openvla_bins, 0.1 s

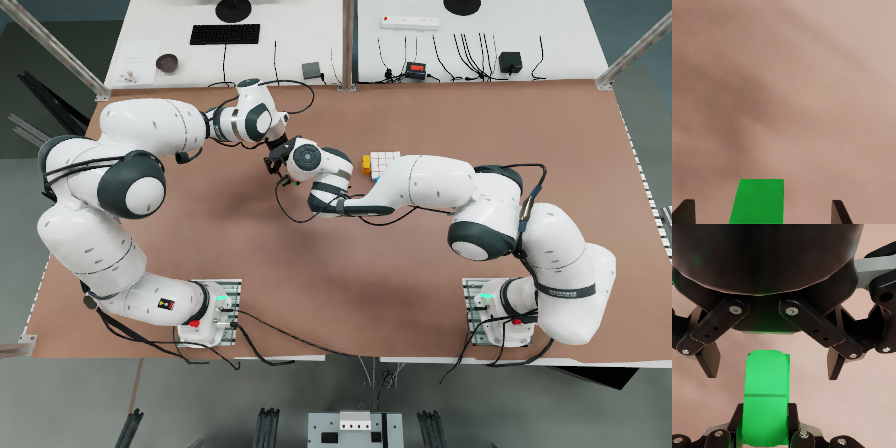R -150 -177 1026, -23 -4 97, 82 -55 17, 31. L -170 -202 1058, 22 56 80, 82 -55 16, 89. Camera 1054, -2 -31 -95

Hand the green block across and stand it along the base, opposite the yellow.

135 134 126 128 129 129 0 128 127 127 128 128 128 255
